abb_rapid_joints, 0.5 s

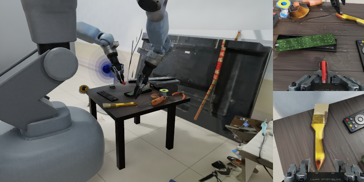R joints 9 52 -77 77 -2 33 -64, 341 -167 48, -41 15 -90, 35 94 0, 49. L joints 27 -43 35 -90 -16 18 44, 388 62 56, 3 -62 -79, -100 -5 0, 14. Camera -199 -1060 448, 49 80 -34, 85 -52 0
T_ROB_R: MoveAbsJ [9.0,52.1,-77.2,76.9,-1.8,32.9,-64.0], vmax, fine, tool0;
T_ROB_R: g_MoveTo 49.1;
T_ROB_L: MoveAbsJ [26.9,-43.1,35.4,-89.6,-15.6,17.5,44.1], vmax, fine, tool0;
T_ROB_L: g_MoveTo 14.1;

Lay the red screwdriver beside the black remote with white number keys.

T_ROB_R: MoveAbsJ [6.9,50.0,-78.4,84.5,-5.6,27.6,-61.4], vmax, fine, tool0;
T_ROB_R: g_MoveTo 48.1;
T_ROB_L: MoveAbsJ [22.6,-46.1,34.5,-79.6,-16.2,13.8,48.5], vmax, fine, tool0;
T_ROB_L: g_MoveTo 0.0;
